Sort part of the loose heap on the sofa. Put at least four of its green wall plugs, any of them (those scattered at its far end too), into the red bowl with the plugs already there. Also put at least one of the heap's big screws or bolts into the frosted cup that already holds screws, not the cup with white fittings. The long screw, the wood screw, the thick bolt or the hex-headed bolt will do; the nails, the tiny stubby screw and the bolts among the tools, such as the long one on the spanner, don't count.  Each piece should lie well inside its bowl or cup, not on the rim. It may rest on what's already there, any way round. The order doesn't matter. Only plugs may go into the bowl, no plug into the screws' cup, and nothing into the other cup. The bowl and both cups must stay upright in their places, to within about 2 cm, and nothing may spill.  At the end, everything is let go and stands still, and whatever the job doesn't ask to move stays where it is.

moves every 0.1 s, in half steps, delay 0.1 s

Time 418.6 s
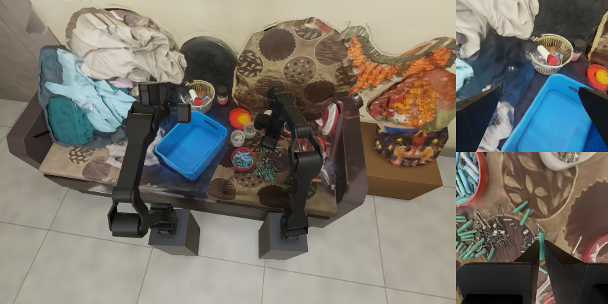C563 R542725381500600499540501592003 L445674384503566575600501495087

R403500446500490502497
R414504454500490502497
R424508457500492502497
R447518470502494500497
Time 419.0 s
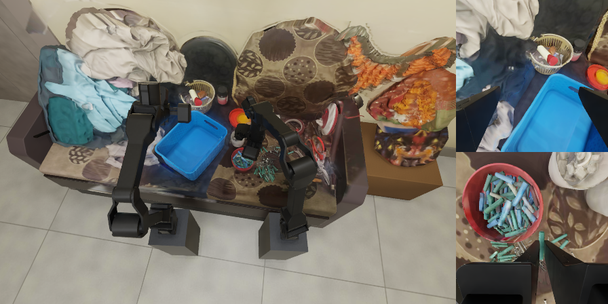C563 R524726371500600499533501594003 L445674384503566575600501495087

R461528480502494500497
R482528491
R494522498
R500510500
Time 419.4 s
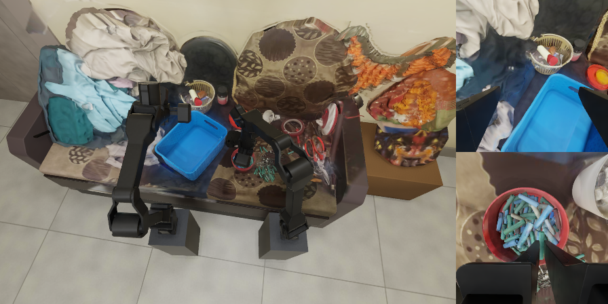C563 R517731367500600499530501595003 L445674384503566575600501495087

hold
hold
hold
R500500500500498500514
R500500500498498500514
